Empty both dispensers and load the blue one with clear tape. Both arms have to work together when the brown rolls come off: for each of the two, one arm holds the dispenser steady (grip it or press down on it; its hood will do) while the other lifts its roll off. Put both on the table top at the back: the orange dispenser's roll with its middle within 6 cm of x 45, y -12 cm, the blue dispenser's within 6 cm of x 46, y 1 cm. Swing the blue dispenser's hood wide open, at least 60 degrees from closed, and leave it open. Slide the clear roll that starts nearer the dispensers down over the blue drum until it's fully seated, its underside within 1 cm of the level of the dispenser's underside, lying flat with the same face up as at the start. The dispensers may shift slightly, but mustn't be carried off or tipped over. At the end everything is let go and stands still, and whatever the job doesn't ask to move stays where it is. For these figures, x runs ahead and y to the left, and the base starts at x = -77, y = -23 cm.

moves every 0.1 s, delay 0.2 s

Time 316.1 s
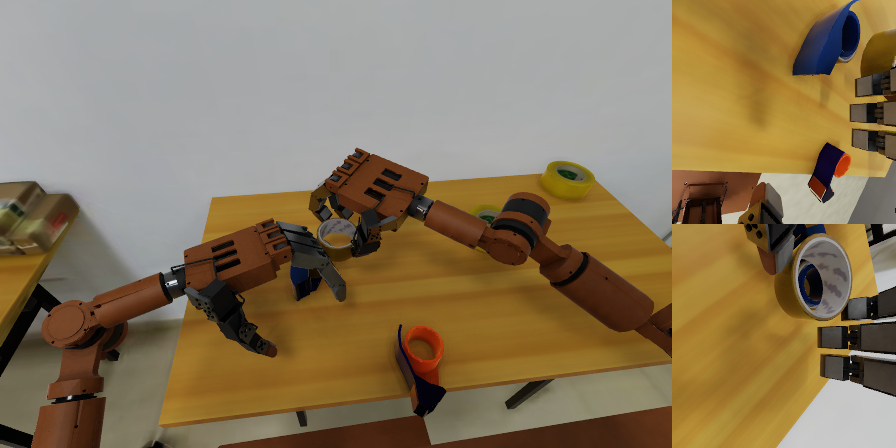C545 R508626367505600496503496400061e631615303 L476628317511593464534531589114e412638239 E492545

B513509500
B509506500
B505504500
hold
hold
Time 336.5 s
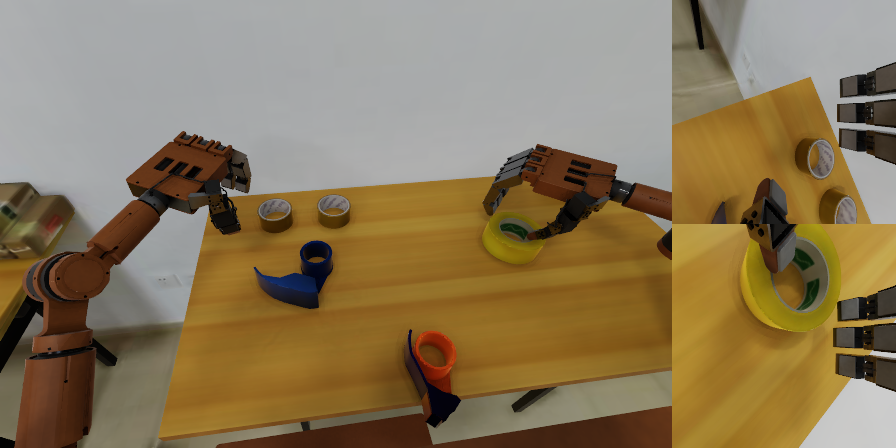C546 R614638384508599490503490401080e649614281 L440620376497600493451505587096e405635256 E492545

hold
R501498501
R501494501
R503489497
R505485495
R509485491501499498524
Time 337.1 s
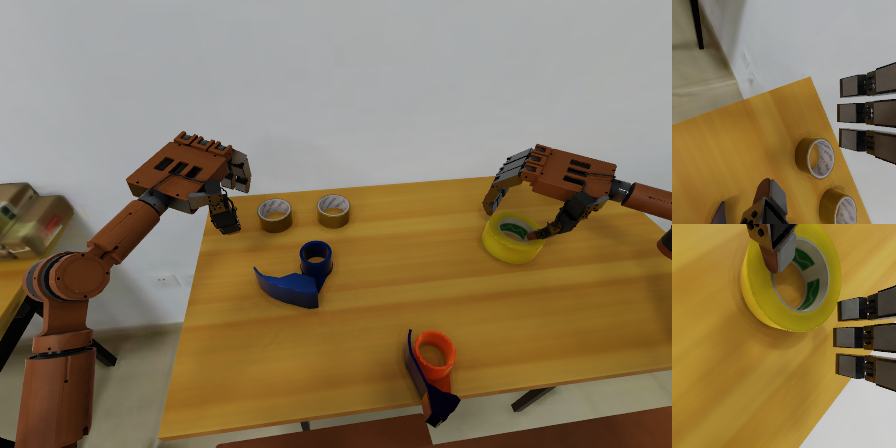C546 R614638384509599490503490401080e650613281 L440620376497600493451505587096e405635256 E492545

R512487487501499497524
R512492488500499498517
R511496490500499499510
R506498493
R502499497
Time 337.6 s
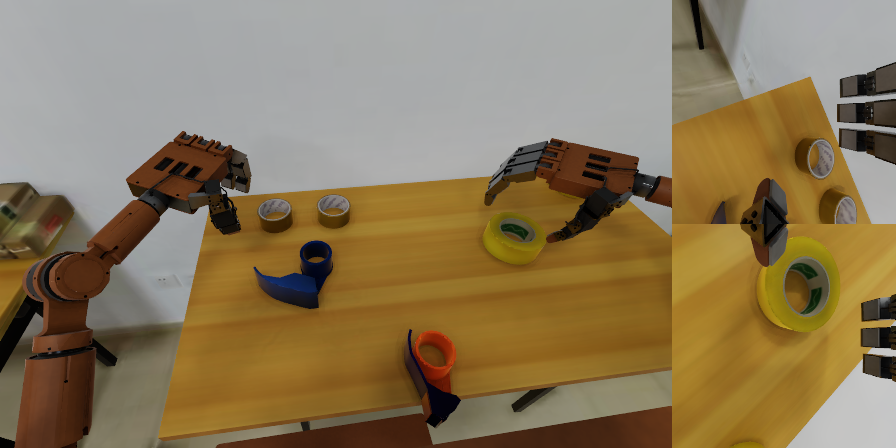C546 R619632379512599491504491401113e654611278 L440620376497600493451505587096e405635256 E492545

hold
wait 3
R500503500
R500506499
R500512498
R500518498
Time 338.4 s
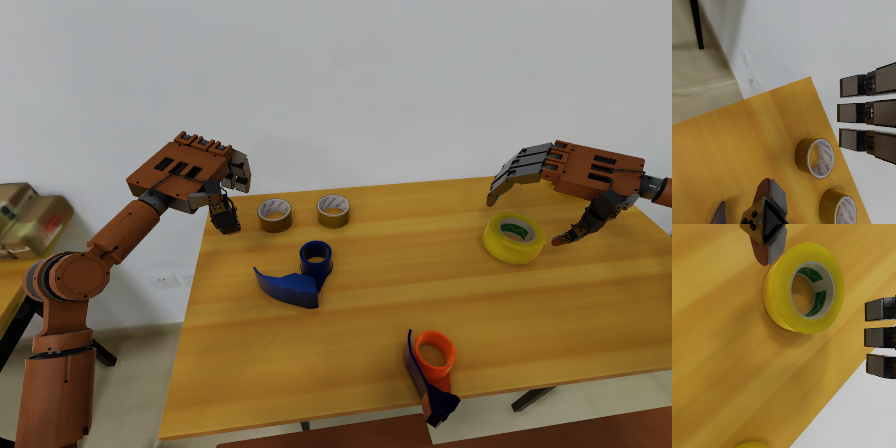C546 R620632377512599491504490401114e655611276 L440620376497600493451505587096e405635256 E492545

R500521499
R500521499
R499514499
R499508500
R500504500
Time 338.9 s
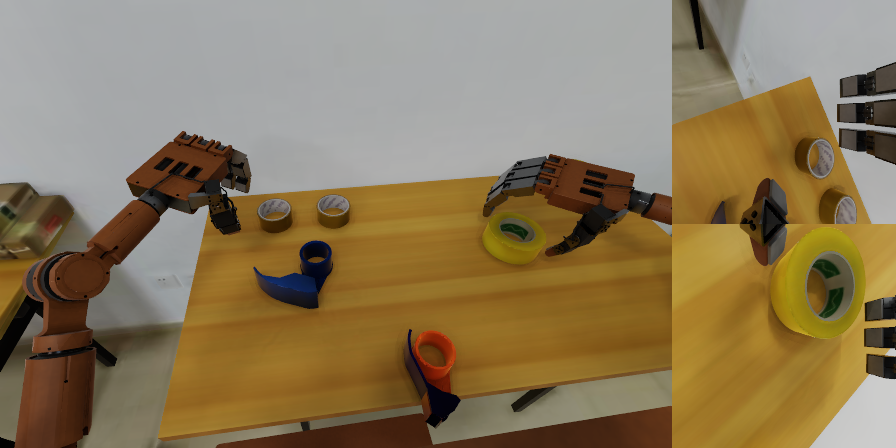C546 R620641377512599491504490401114e654613275 L440620376497600493451505587096e405635256 E492545

hold
R500500500500500499481
R500499500500500499481
R501500501500500500487
R500500500500500500484
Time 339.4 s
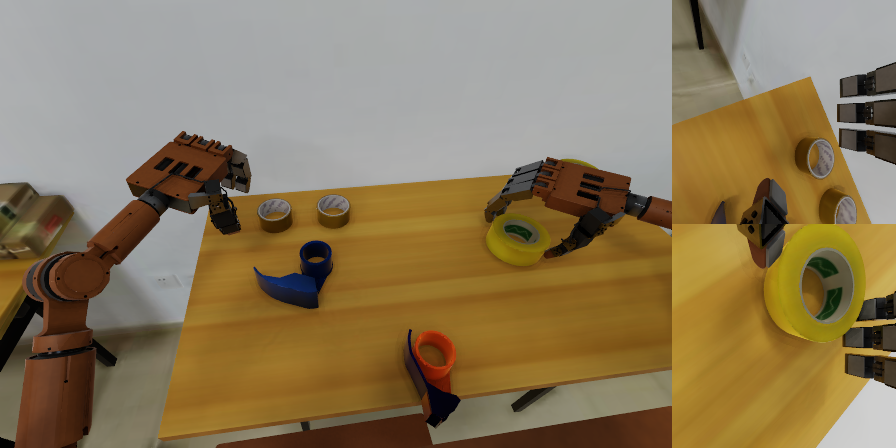C546 R620642377512599491504490401096e653614275 L440620376497600493451505587096e405635256 E492545

hold
hold
hold
hold
hold
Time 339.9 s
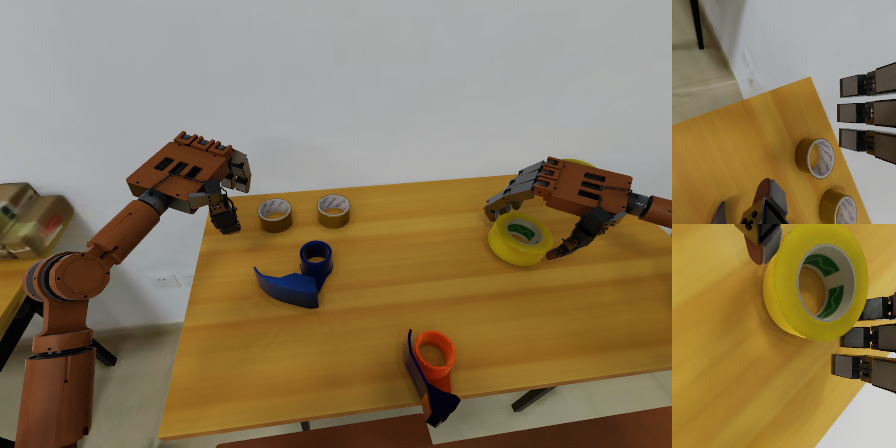C546 R620642377512599491504490401082e653614275 L440620376497600493451505587096e405635256 E492545

R500498500
R500495500
R500488500
R500482500
R500475500
R500467501
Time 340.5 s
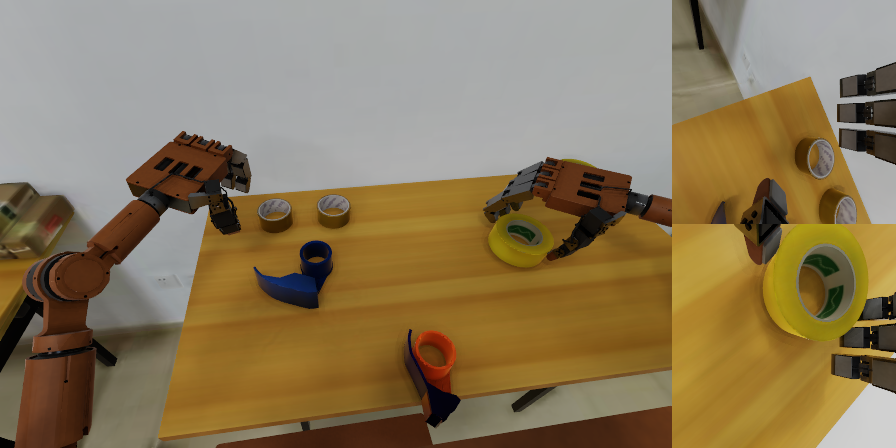C546 R620640376514599490504489401082e654613275 L440620376497600493451505587096e405635256 E492545

R500467501
R500471501
R500480500
R500487500
R500494500e497501503
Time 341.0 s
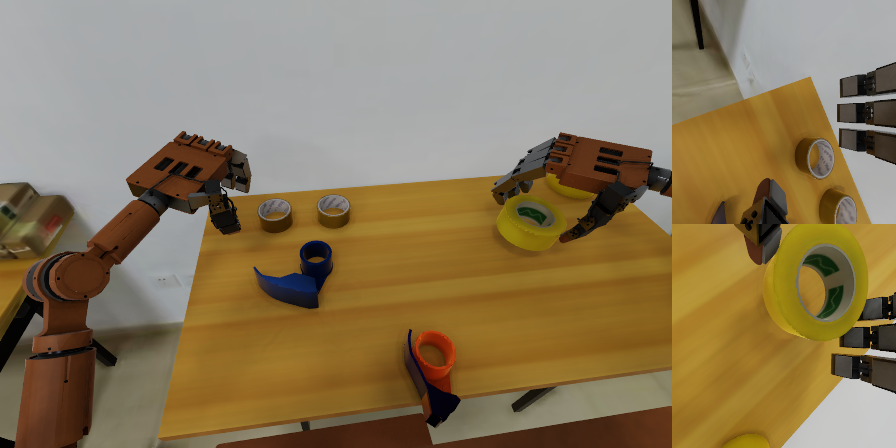C546 R620625376513599490504489401082e657609276 L440620376497600493451505587096e405635256 E492545

R500498500e496503503
hold
hold
hold
hold
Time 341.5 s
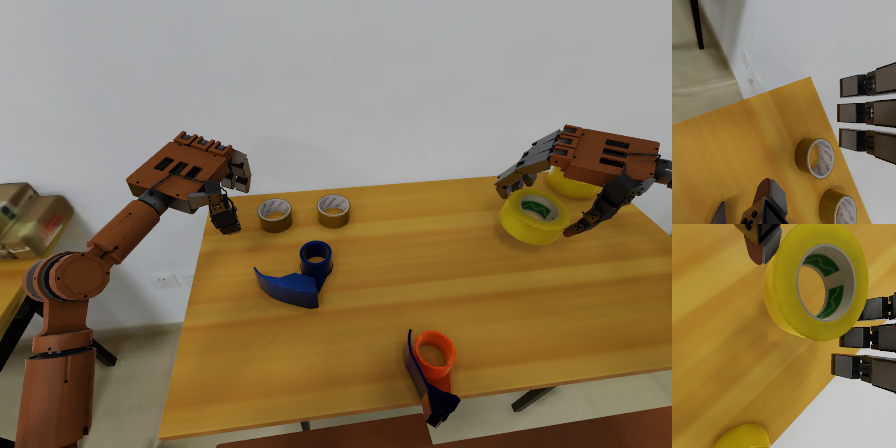C546 R620622377514599491504491401082e656609277 L440620376497600493451505587096e405635256 E492545

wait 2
R493500499
R486500498
R471500497500498500500
R458500495
R447500494500498500500
R440500493500497499500
R438500493499497499500e477518508
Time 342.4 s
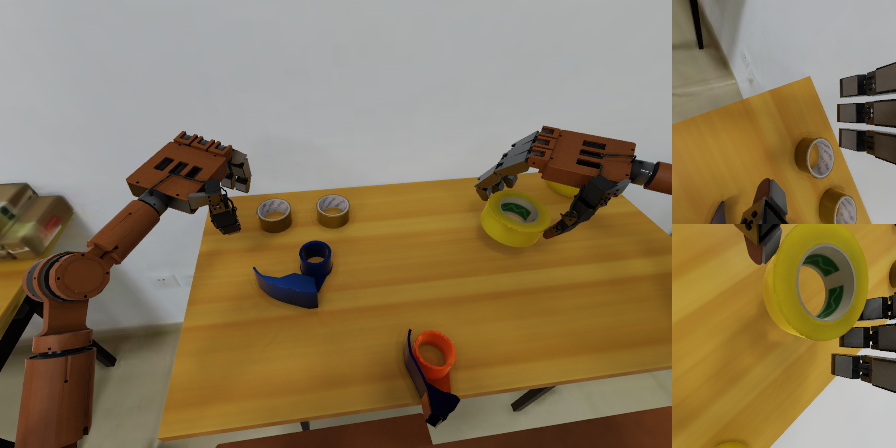C546 R605622375513599491506490401082e654612277 L440620376497600493451505587096e405635256 E492545

R437500493e472519511
R438500493501498499500
R438499493501497500500
R438500493500497500500
R438500493500497499500
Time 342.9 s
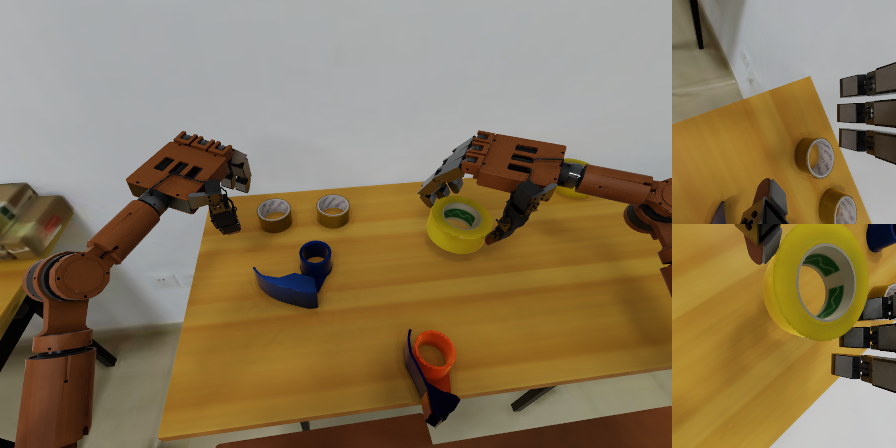C546 R572622371515598490510488401082e643619281 L440620376497600493451505587096e405635256 E492545

R438499493e464511518
R438499493500498500500e459511517
R437500493500497500500
R437499493500497499500
R437499493500497499500
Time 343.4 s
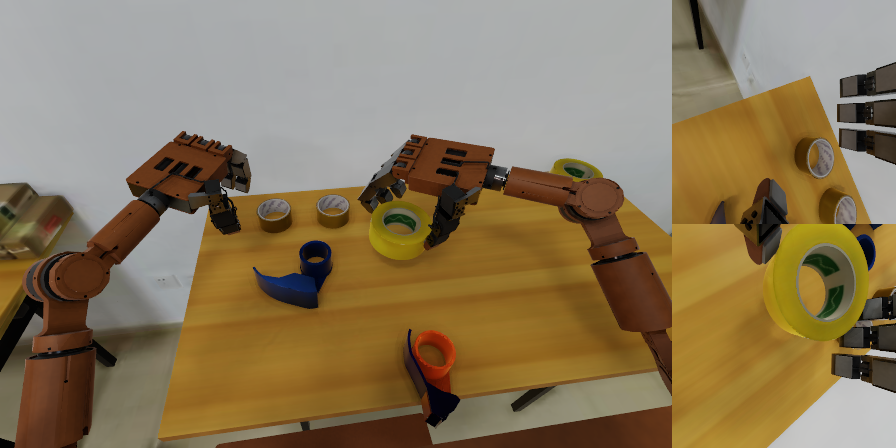C546 R539622368515598490515487402082e626624289 L440620376497600493451505587096e405635256 E492545

R438498494
R441500493500498500500
R446503494500497500500
R460505495
R472506496
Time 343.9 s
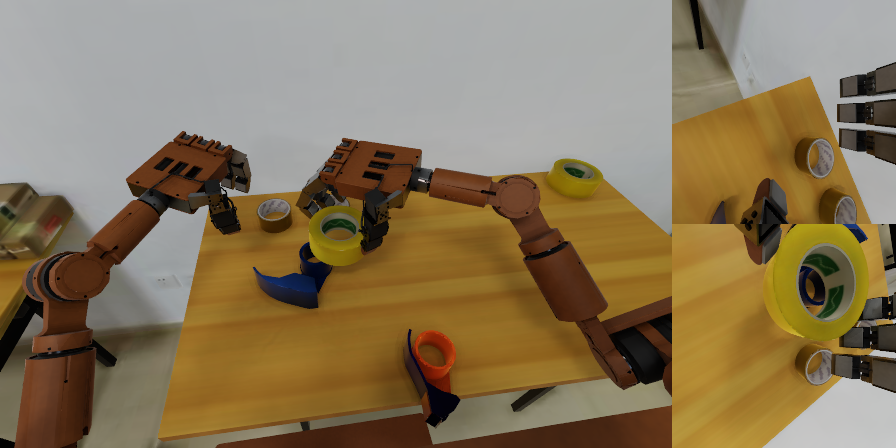C546 R506622365516598490520487403082e607625298 L440620376497600493451505587096e405635256 E492545

R486505499
R496504500
R499502500
hold
hold
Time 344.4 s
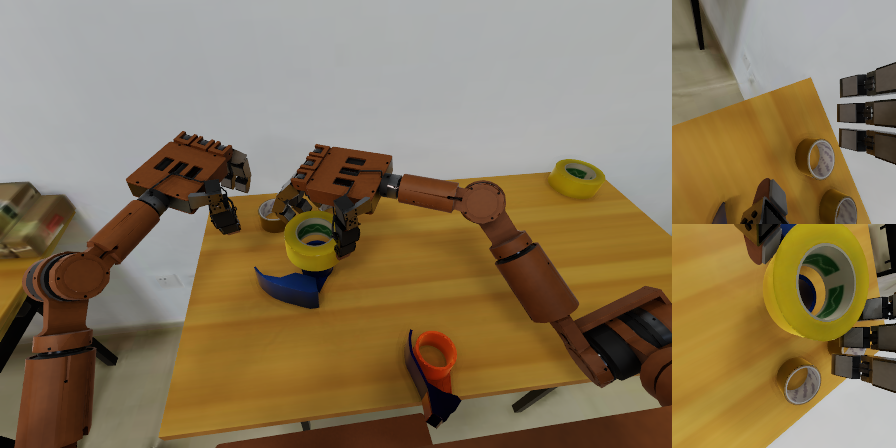C546 R496624364516598490521487403082e600625298 L440620376497600493451505587096e405635256 E492545

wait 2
R500501501
R500502501
R500505502
R500508502
R500511501
R500513501
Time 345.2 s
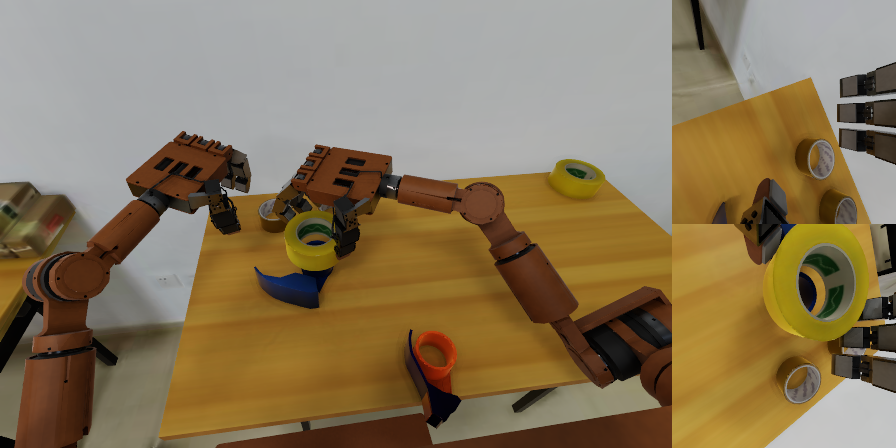C546 R496625365516598491521488403082e600625298 L440620376497600493451505587096e405635256 E492545

R500516501
R500518500
R500519499
R500520499
R500517500
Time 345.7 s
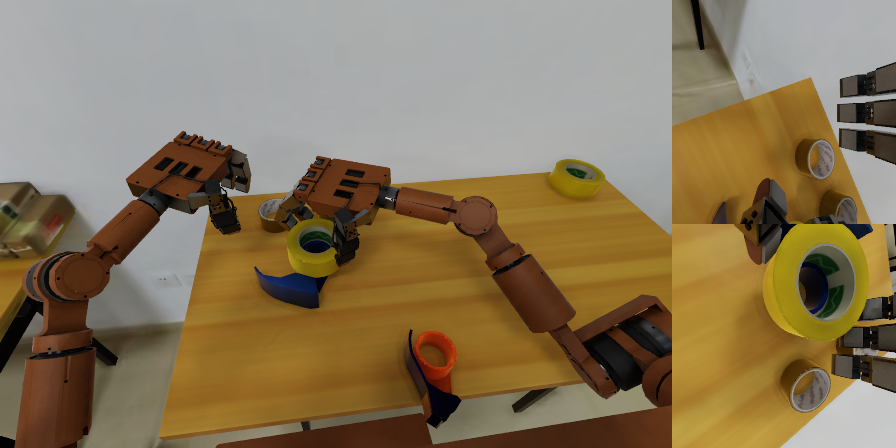C546 R496633365517598491521488403082e600627295 L440620376497600493451505587096e405635256 E492545

R500514499
R500509499
R500505500
R500502500
hold
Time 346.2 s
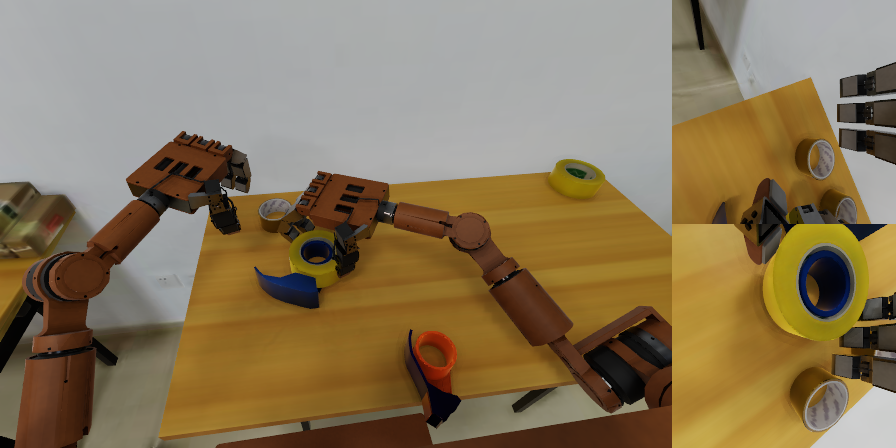C546 R497641365517598490520487403082e600630291 L440620376497600493451505587096e405635256 E492545

hold
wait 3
R500500501500499500524
R499500500500499500524
R500496500500500500517
R500493500500500500510
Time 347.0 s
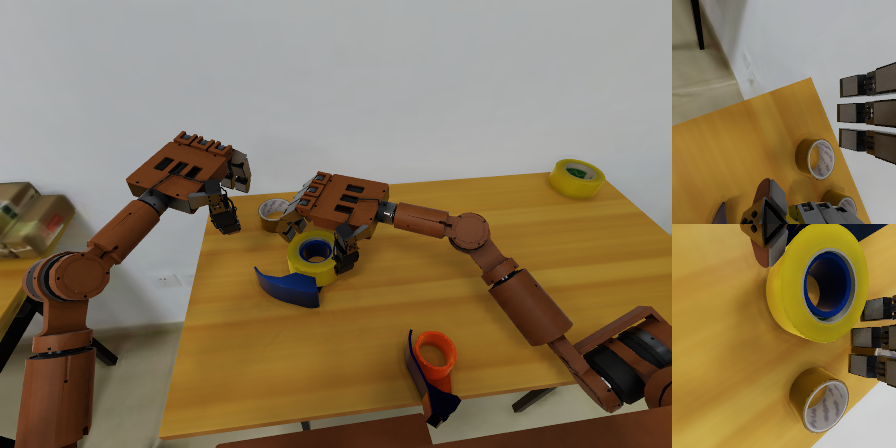C546 R496641365516598490521487403101e600630292 L440620376497600493451505587096e405635256 E492545

R500483500
R501475500
R510469497
R518465494
R525471491
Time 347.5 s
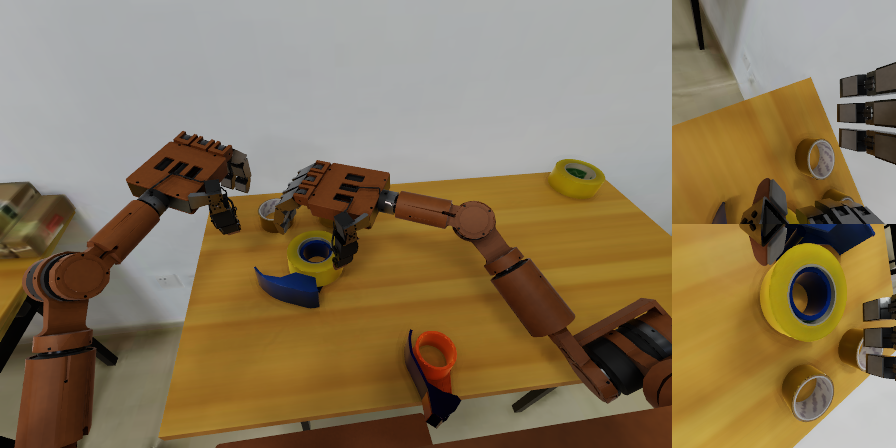C546 R496632364515598489521486403114e601628294 L440620376497600493451505587096e405635256 E492545

R529478489
R523486491
R516493495
R508497497
R503500499
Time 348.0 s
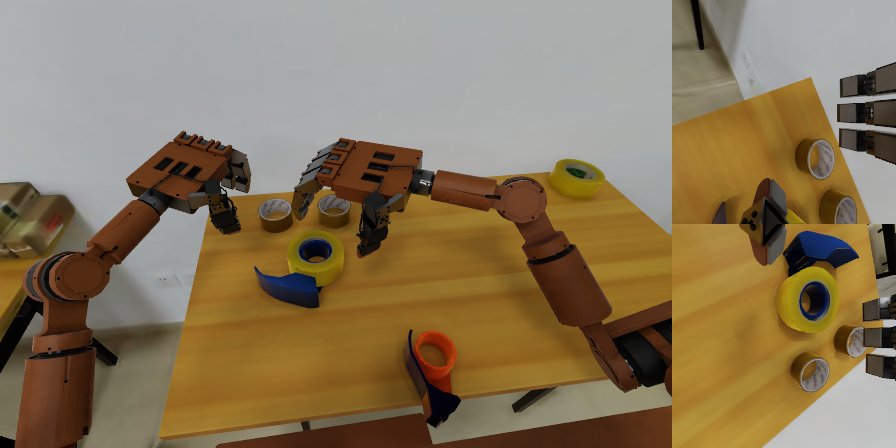C546 R508618359515598491521488403114e609625296 L440620376497600493451505587096e405635256 E492545

R500501500
hold
hold
hold
hold
hold
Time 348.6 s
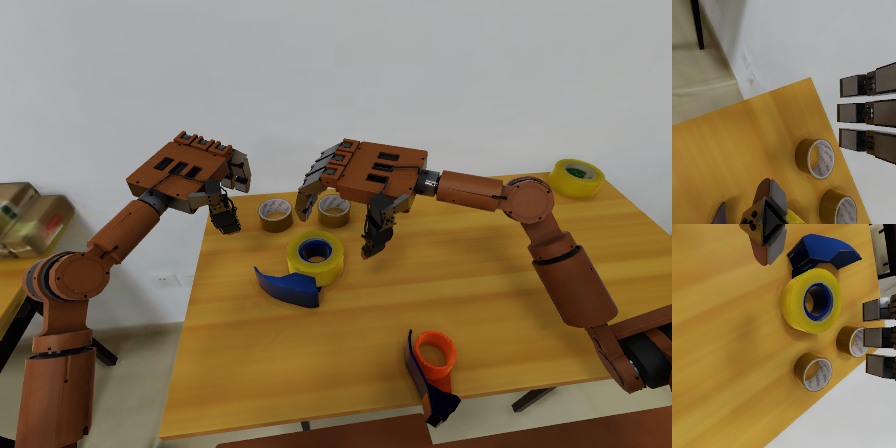C546 R509618358515598491521487403114e611625296 L440620376497600493451505587096e405635256 E492545

hold
hold
hold
hold
hold
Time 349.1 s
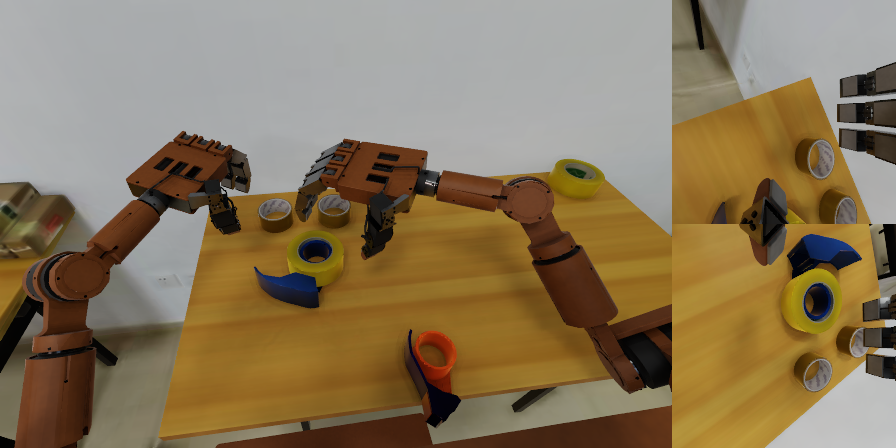C546 R509618358515598490521487403114e611625296 L440620376497600493451505587096e405635256 E492545

hold
hold
hold
hold
hold
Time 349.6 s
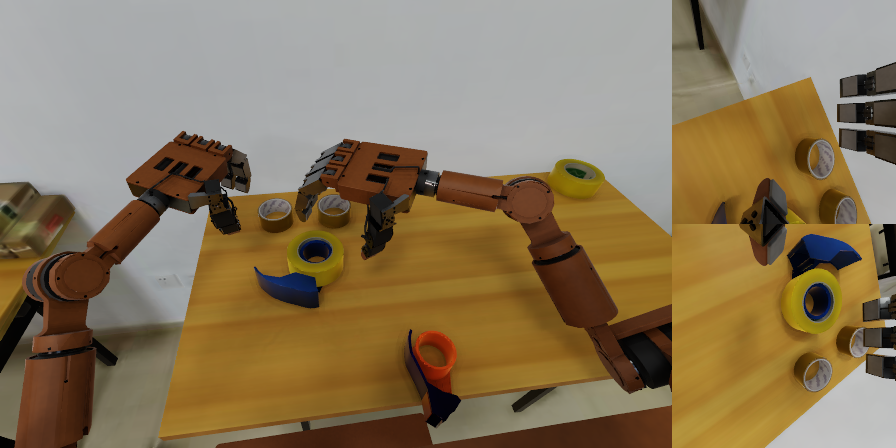C546 R509618358515598490521487403114e611625296 L440620376497600493451505587096e405635256 E492545

done
